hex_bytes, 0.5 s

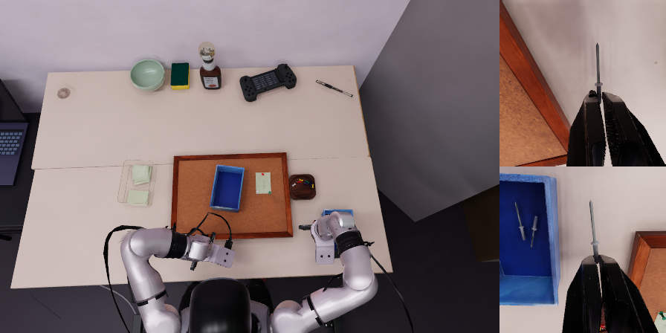R 210 1043 170, -1 100 1, -100 -1 -4, 3. L -126 1080 118, -2 100 -2, -27 -2 -96, 4. Camera 1130, 1 94 35, 100 -1 0

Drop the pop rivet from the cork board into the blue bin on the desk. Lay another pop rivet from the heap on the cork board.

7564928607E980BBB9FFFB177338FD7FF7E9C91FFF
